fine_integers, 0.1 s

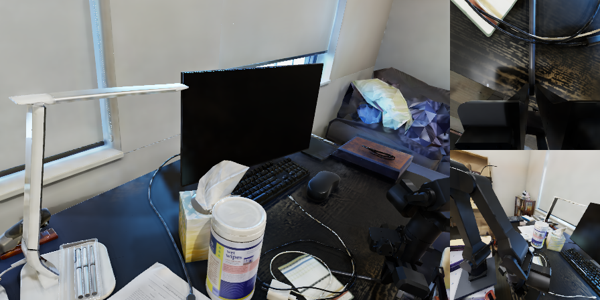R 156 -108 26, 17 9 -98, 40 -91 -2, 7. Camera 170 561 591, 51 -73 -45, -79 -60 8
15634,-10786,2643,-30058,-6323,-2945,654

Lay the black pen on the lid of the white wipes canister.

14573,-11225,2960,-30150,-6308,-2727,0
